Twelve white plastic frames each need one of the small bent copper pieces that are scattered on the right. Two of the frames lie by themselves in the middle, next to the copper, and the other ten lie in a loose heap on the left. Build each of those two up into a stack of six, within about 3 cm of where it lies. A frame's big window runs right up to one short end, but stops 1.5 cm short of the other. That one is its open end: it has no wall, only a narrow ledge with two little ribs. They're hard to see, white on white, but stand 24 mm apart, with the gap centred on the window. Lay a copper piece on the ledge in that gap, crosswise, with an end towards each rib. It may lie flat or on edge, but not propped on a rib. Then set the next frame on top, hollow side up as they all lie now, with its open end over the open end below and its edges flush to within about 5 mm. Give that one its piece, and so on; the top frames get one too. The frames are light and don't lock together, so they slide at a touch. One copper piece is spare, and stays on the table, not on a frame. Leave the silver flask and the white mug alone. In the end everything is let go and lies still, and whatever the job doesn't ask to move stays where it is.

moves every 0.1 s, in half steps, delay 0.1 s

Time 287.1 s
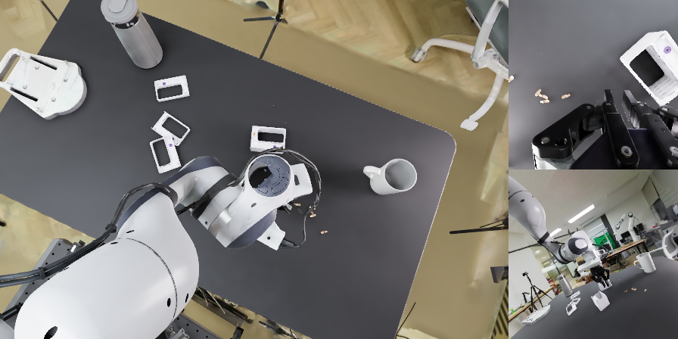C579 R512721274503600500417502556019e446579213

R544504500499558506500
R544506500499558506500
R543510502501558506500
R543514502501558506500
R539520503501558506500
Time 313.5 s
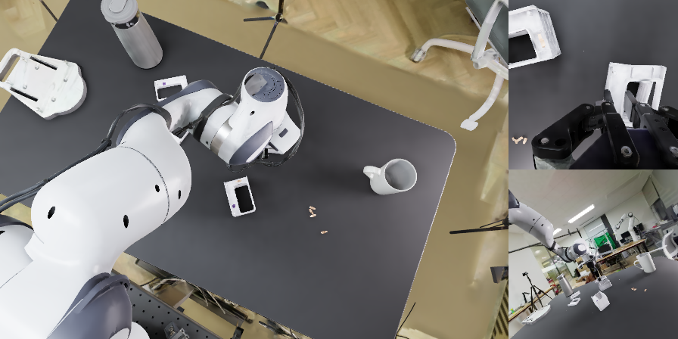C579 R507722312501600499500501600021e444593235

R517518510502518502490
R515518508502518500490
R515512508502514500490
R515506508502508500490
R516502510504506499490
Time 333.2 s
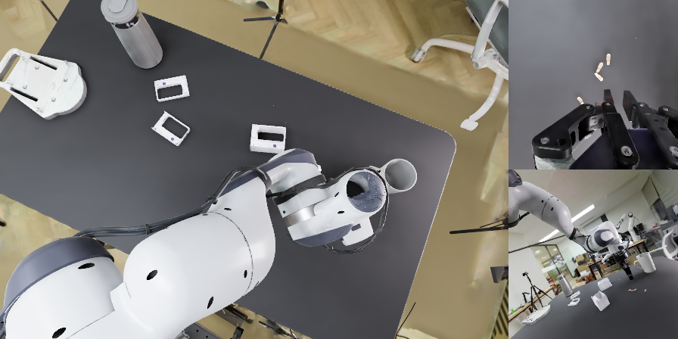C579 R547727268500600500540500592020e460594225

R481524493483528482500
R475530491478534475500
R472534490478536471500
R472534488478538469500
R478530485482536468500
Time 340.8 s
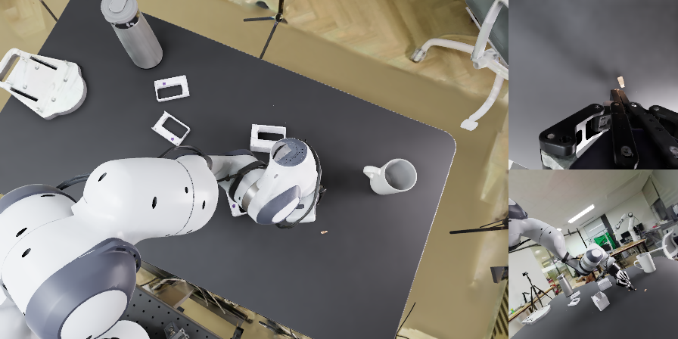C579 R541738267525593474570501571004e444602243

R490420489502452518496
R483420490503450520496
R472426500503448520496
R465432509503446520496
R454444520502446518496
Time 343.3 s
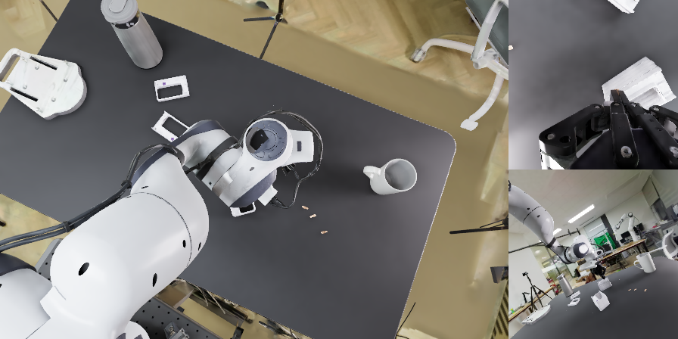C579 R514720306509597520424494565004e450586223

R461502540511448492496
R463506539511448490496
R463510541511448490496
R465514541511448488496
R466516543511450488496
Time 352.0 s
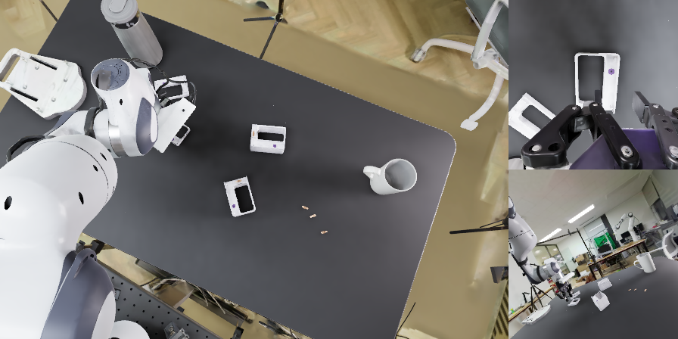C579 R437729324499600502443501418043e438589233

R501500504
hold
hold
hold
hold
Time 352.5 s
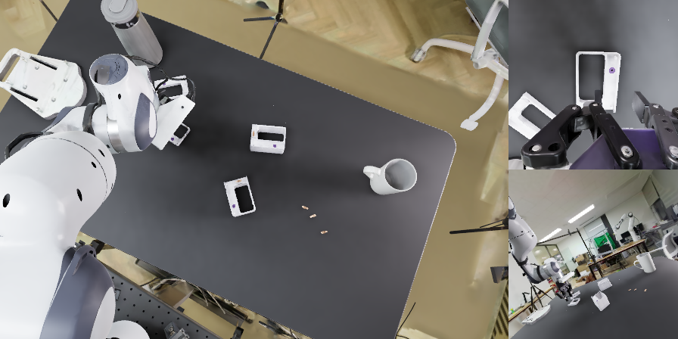C579 R437729324500600500443500418043e438590233

hold
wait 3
R498514500
R498528500
R498530500
R499536504
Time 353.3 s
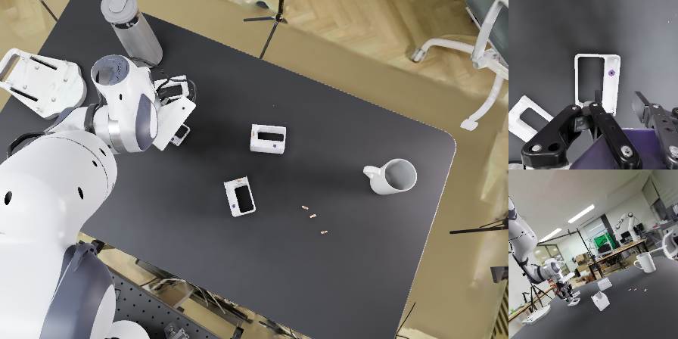C579 R437731323500600499443499418043e438590234

R499534508
R501528510
R501526510
R501522510
R499516510
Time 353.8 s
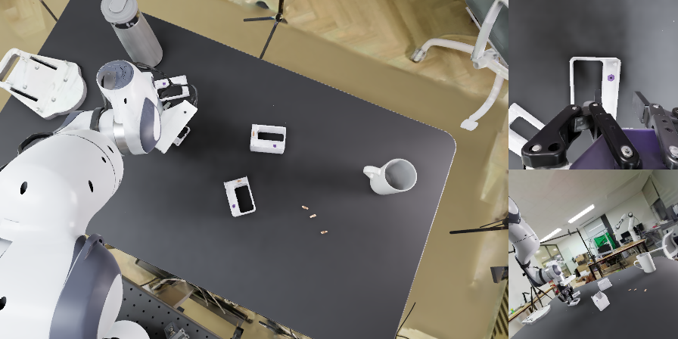C579 R437736323500600498443499418043e439593237

R499514510
R499514510
R499514510
R501514510
R501514510
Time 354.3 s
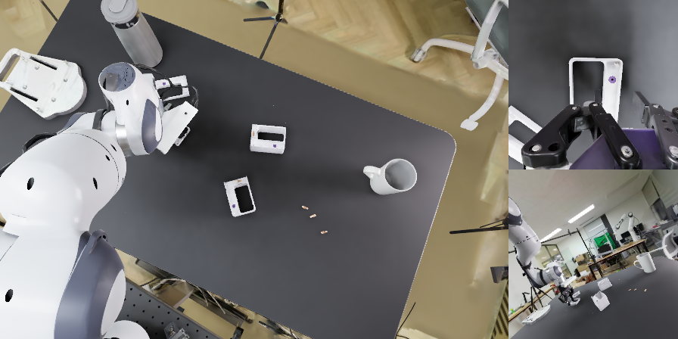C579 R437738323500600498443499418043e439594238

R499514510
R499512510
R499510510
R499508510
R499506508
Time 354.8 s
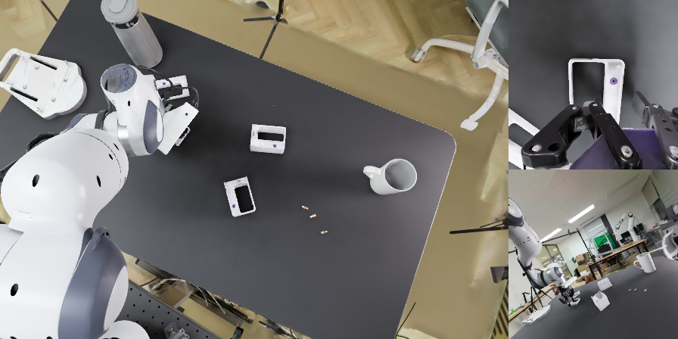C579 R437740323500600498443498418043e439595239

R501504508
R501504508
R501504506
hold
hold
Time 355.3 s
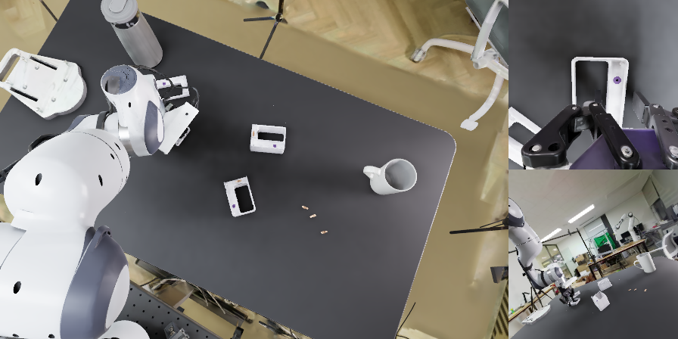C579 R437740324500600500443500418043e439596239

hold
hold
R500498498500500500460
R500498498500500500460
R500498498500500500460
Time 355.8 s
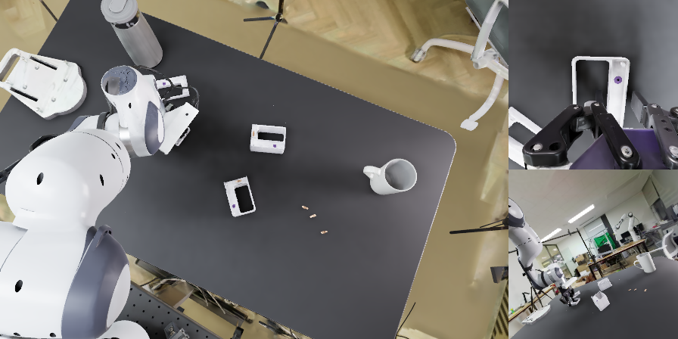C579 R437741325500600501443500418031e439596239

R500498498500500500469
R500498498500500500478
R500498498500500500479
R500498498500500500479
R500498498500500500479
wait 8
R500490498
R500482498
R500460498500502500490
R500440498500506500490
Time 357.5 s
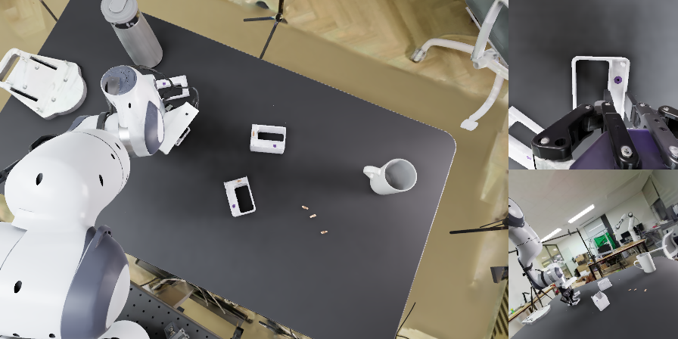C579 R438740325500600501443501418021e439594238

R504404487498516500490
R509376477496526503490
R528390454496530503490
R545414433496530503490
R555446418494528503490
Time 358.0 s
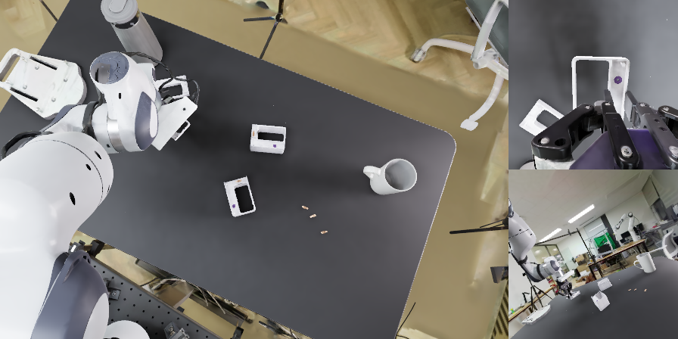C579 R442723324502600503433503426021e437587230

R558474409495526505490
R560488411495526505490
R559492415497526505490
R542492442499520504490
R543492446501520504490
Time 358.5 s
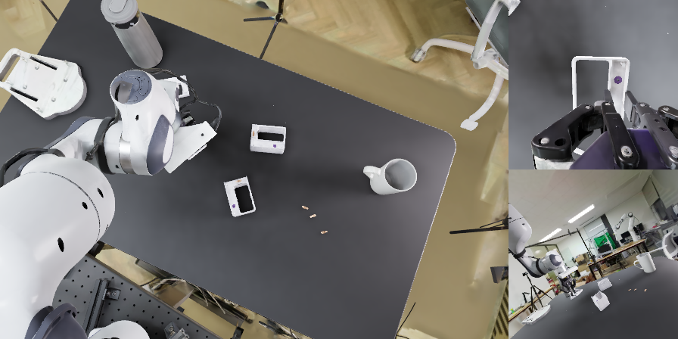C579 R453721310501600500423501437021e437581222

R545492443503520504490
R556492436503524504490
R544492450502518502490
R547492447500518502490
R549492445500518502490
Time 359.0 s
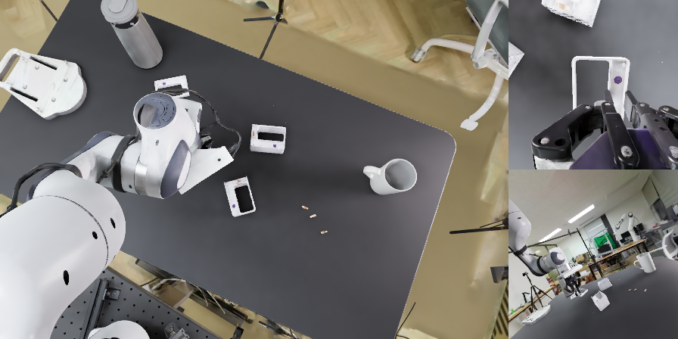C579 R464721299501600500415501448021e438578216

R556492438503522504490
R544492452503518504490
R548492449503518504490
R549492447502518502490
R553492446502518502490
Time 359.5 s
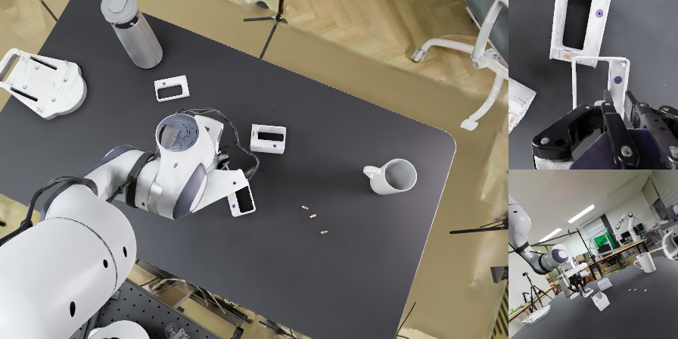C579 R474721289501600499409501459021e438576212

R546492453502514502490
R539492458503512504490
R532494467503510504490
R528494472503508504490
R525494476503506504490
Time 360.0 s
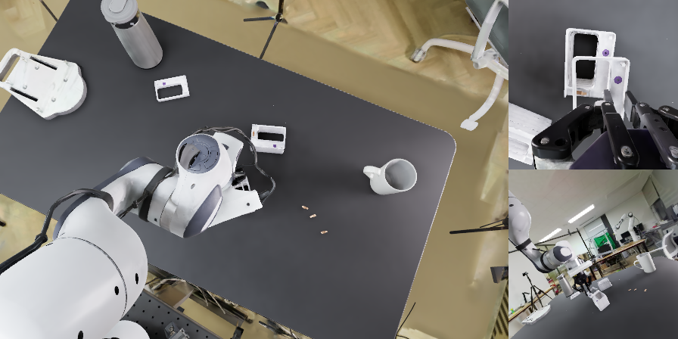C579 R482721280501600499405501469021e439575209

R520494481503506504490
R518494485
R513494490
R511498492502502502490
R509502493
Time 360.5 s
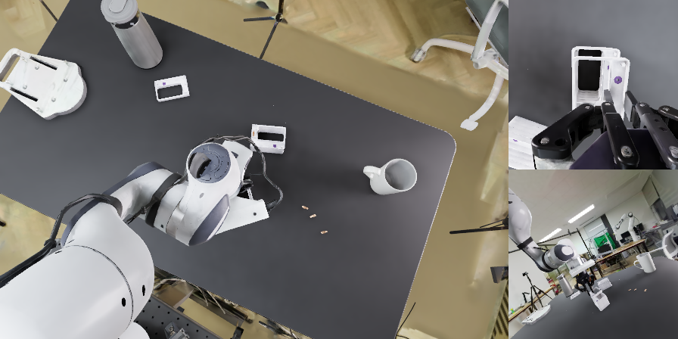C579 R485721277501600499404501472021e440575208

R509506493502504502490
R509506495
R508504497
R504502501
R503502504
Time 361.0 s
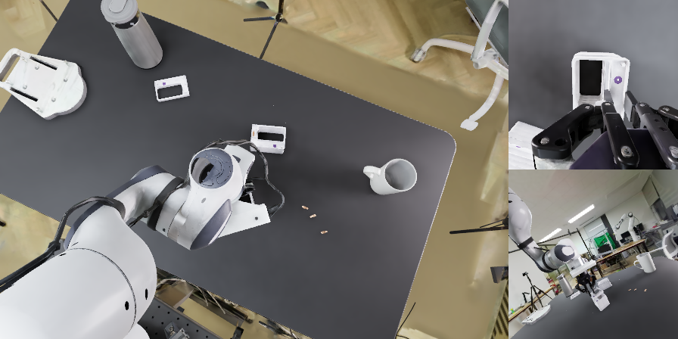C579 R486722275501600499404501474021e440575208

R503500504
R503500504
R503500504
R503500504
R503500504
R503500504
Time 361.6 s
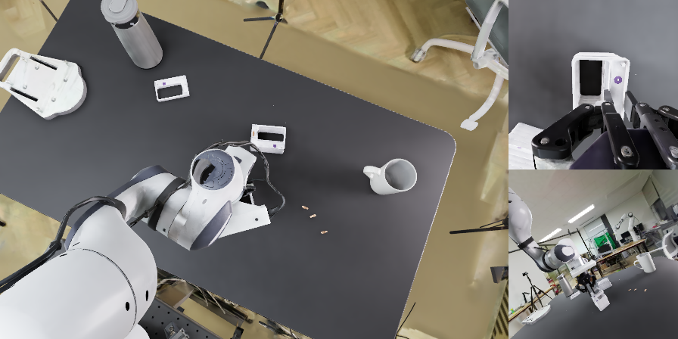C579 R486722275500600500403500475021e440575208

R503500504
R503500504
R501500504
hold
hold
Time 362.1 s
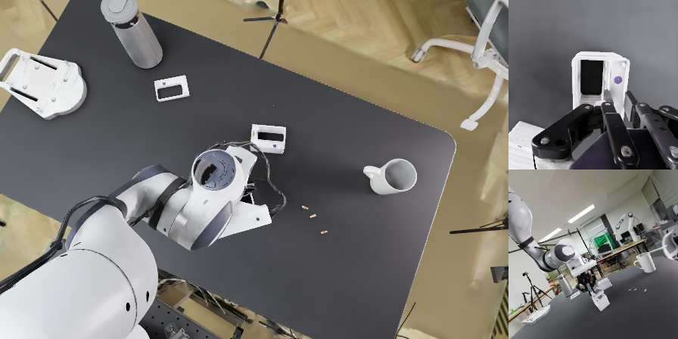C579 R487722276500600500403500474021e440575208

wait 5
R498508500
R500514500
R500514500
R502514500
R502512502
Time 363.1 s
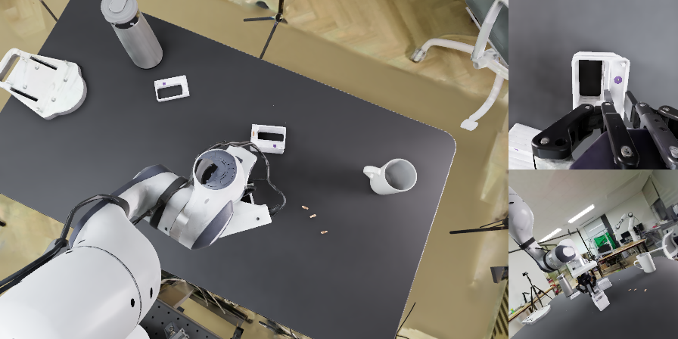C579 R486724276499600499403499474021e441576209

R504510501
R504510501
R504510501
R506508501
R506508501
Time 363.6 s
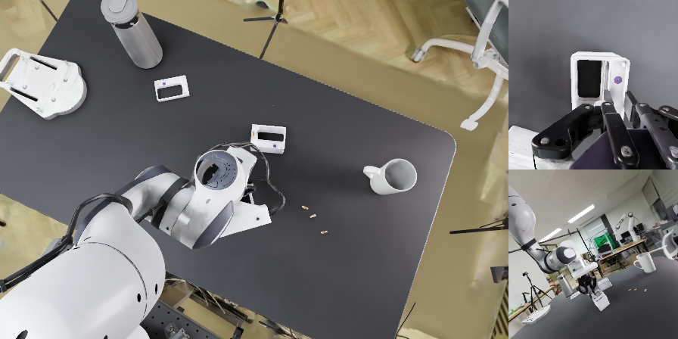C579 R486726276499600499403499474021e442576210

R506506501
R506504501
R506502499
R506502499
R506502499
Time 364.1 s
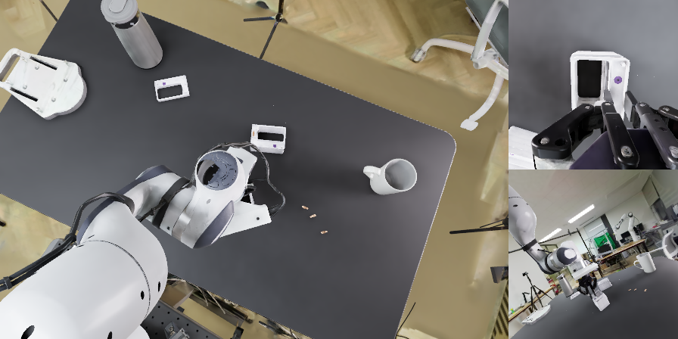C579 R486726276499600500403499474021e443577210

R506502497
R503500495
R501500496
hold
hold
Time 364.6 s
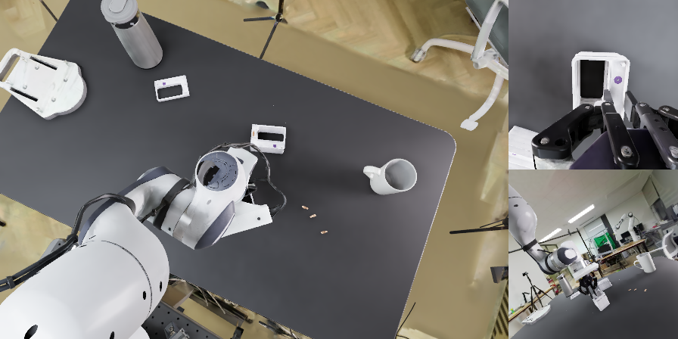C579 R487726276500600500404500474021e443577210

hold
hold
hold
hold
R498500498502500500524
R498498500502500500524
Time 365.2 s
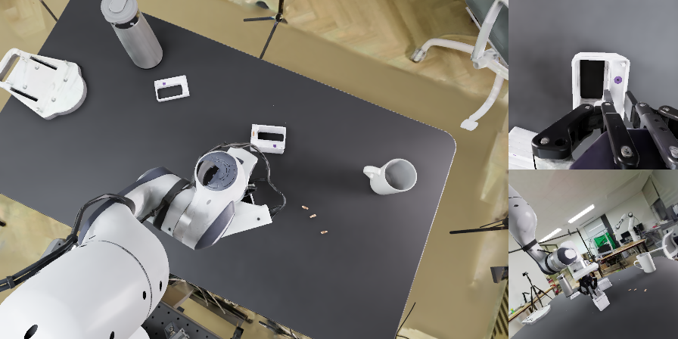C579 R487727276500600500403500474021e443577210

R498498498500500502524
R500498498500500502516
R500498500500500502507
hold
hold
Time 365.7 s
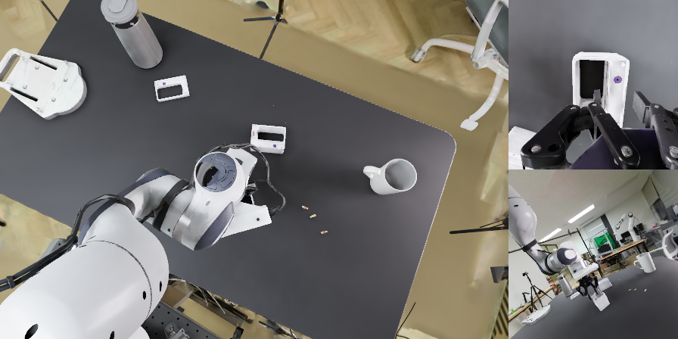C579 R487727276500600500403500474045e443577210

hold
hold
hold
hold
hold
hold
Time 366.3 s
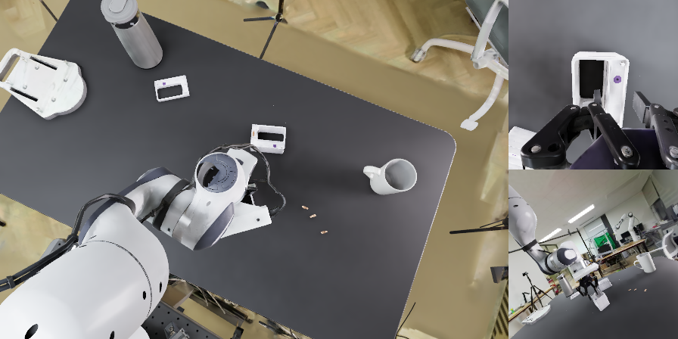C579 R486727276500600501403500474045e443577210

hold
hold
hold
hold
hold
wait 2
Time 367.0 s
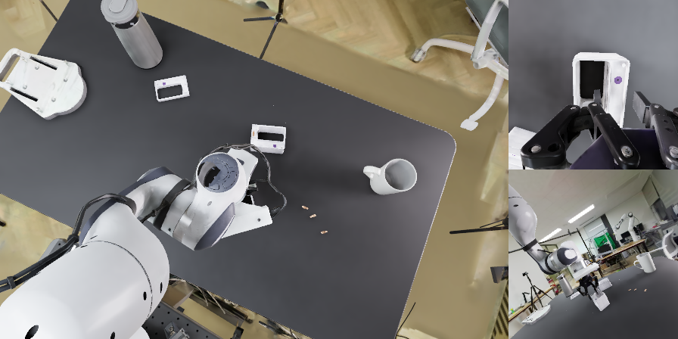C579 R487727276499600500403500474045e443577210

hold
R498490500
R498482500
R502468500500510500475
R506458499500520500475
R520460497500536498478
R532466496500548498487
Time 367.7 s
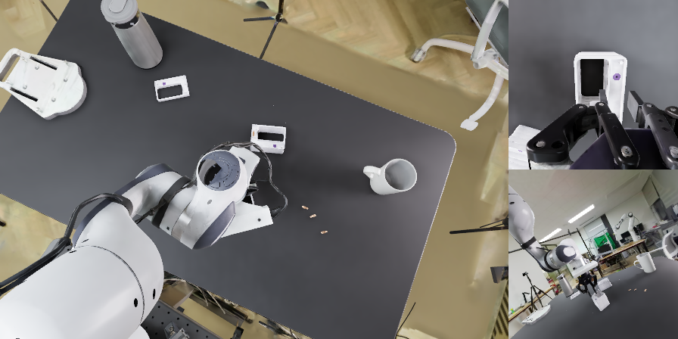C579 R488722276499600500402499480023e441575208

R543478492500554498500
R551490491500558500500
R555498490500560500500
R557504492500560500500
R556508494498560500500
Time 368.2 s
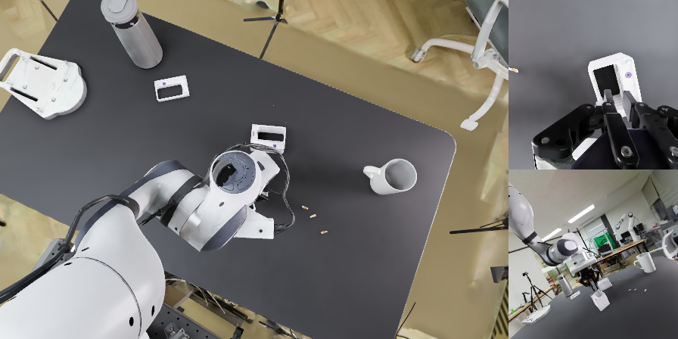C579 R495718274500600501400500510019e440574206

R556512496498560500500
R557516500498560500500
R559518500498560500500
R559520500498560500500
R559520502498560502500
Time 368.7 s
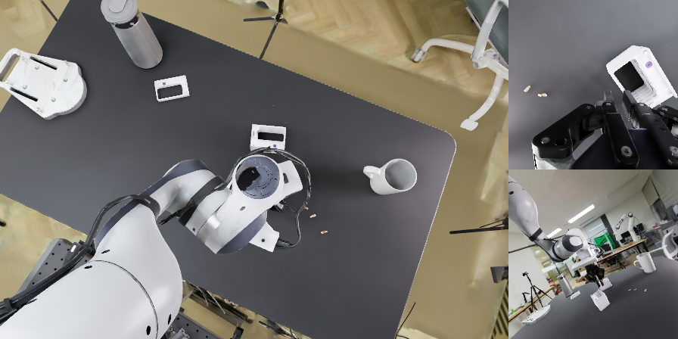C579 R505716272500600501412500547019e443576207

R559520502498560502500
R559520502498560500500
R559520502496560501500
R559520500496560501500
R559522502496560501500
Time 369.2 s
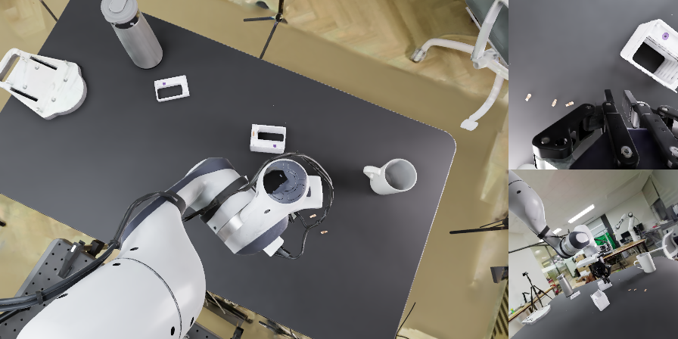C579 R515716271500600501433499574019e447578209

R559524502498560500500
R559528502496560501500
R557534502496560501500
R557540502496560499500
R555546503496560499500
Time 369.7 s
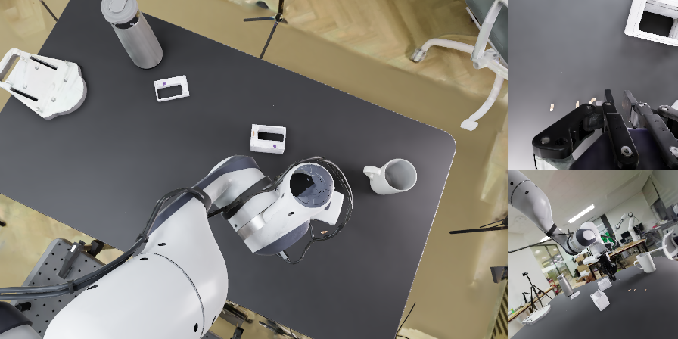C579 R524717270499600502463498593019e451581211

R551552501496560499500
R549556501496560499500
R547562502496560499500
R545564504496560499500
R543568504495558497500
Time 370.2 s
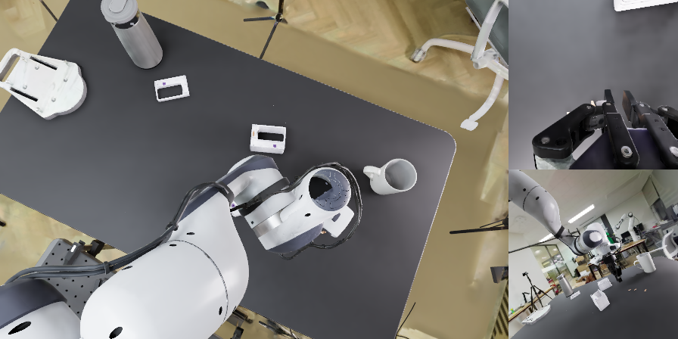C579 R531723269498600502498498600019e456586216

R543570504495558497500
R541568502495556495500
R539564503495552495500
R535558503495544495500
R529552504495534495500
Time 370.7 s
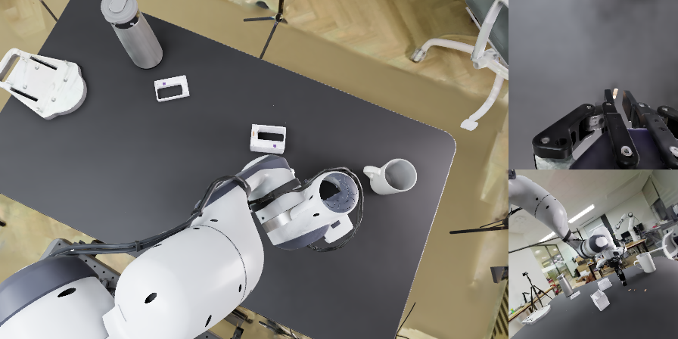C579 R535732269497600501529500596019e460591220

R525546503497524492500
R522542501497520492500
R520542499497516492500
R518540500495512493500
R518538500495510495500
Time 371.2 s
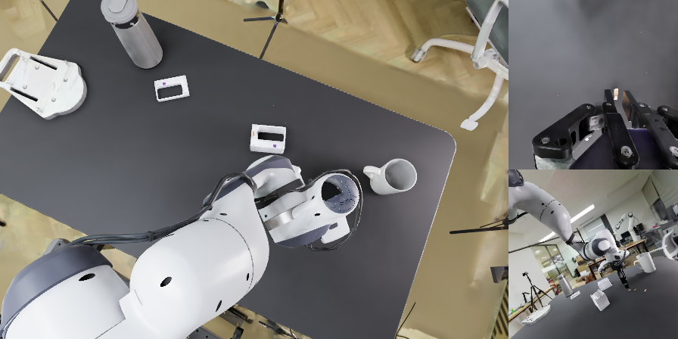C579 R536736270497600502538500592019e462594223

R518534500495508495500
R518528500497506492500
R516524500497504492500
R516522498497504492500
R514522498495504495500
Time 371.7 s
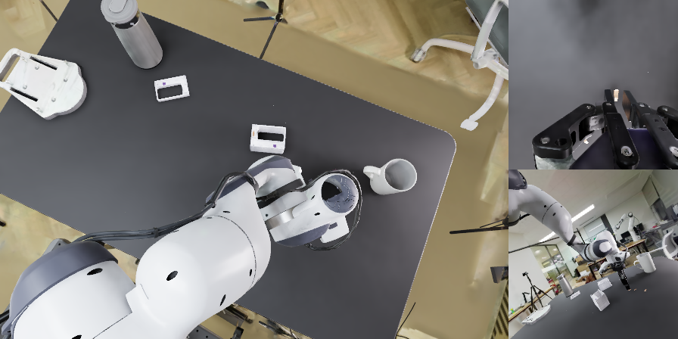C579 R537737270498600502540500592019e462596224

R514522498495504495500
R512520498497504494500
R508516501
R504508499
hold
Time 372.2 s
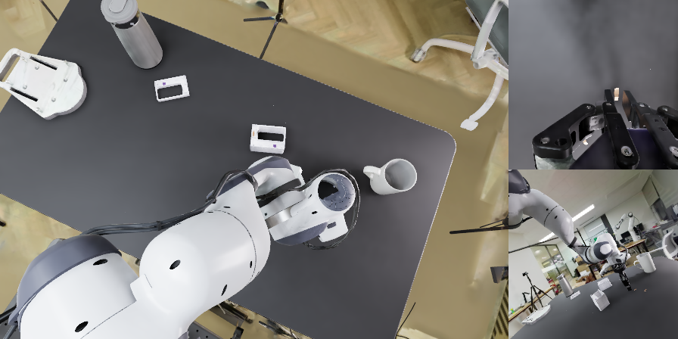C579 R538740270500600500541500591019e463597226

R502496500
R500494500
R498496498
R496496499
R496496499
R496496499
R496496499
R496496499
R496496499
R496496499
R496496499
R496496499
R496496499
R496498499
R495498497
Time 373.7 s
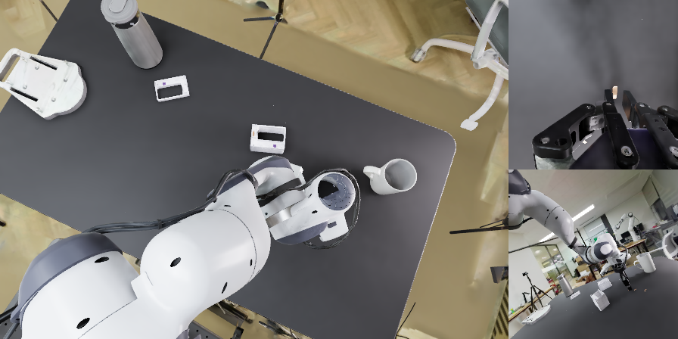C579 R539740270501600500541499591019e463597226

R495500497
R496500499
hold
hold
hold
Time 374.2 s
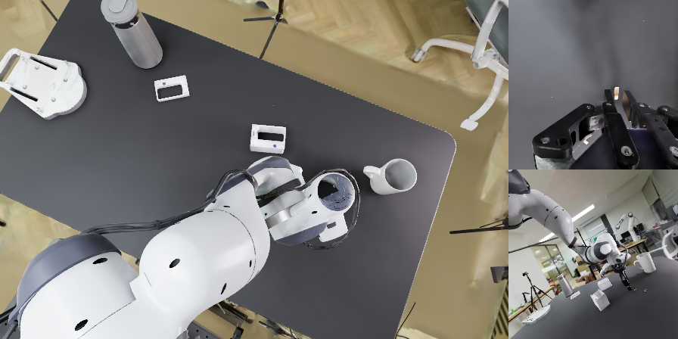C579 R538740270500600500541500591019e462597226

hold
R500502502500494500500
R503502504500488500500
R503504504500488500500
R504504501500490500500
R506504501498494500500
R506504499
R506506501
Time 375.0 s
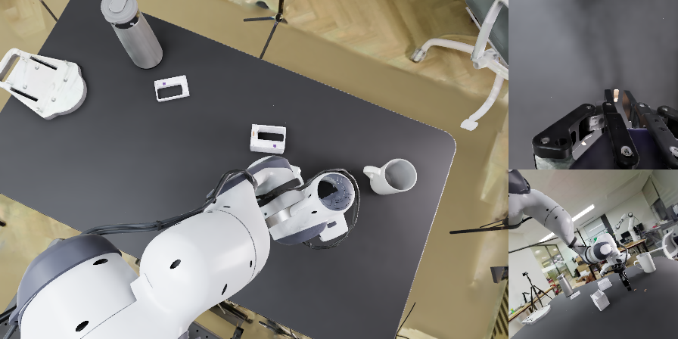C579 R537740270500600500538500592019e463597226

R508506501
R508508501
R508508501
R508510501
R508510501
R508512501
R508512501
R508512501
R508512501
R508512501
R508512501
R510510501
